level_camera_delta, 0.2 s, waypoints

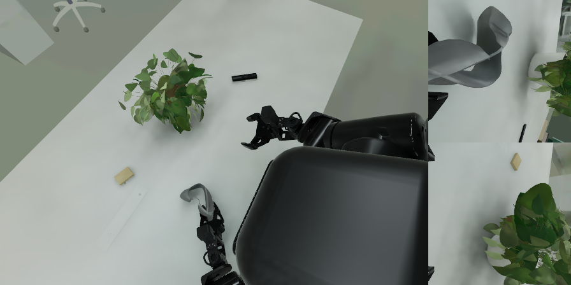R 114 752 363, -80 56 21, 24 -1 97, 107. L -20 908 85, -16 40 90, 93 -24 27, 42. Camera 954, 0 92 39, 100 0 0

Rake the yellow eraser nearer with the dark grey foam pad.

L408454489480477497458
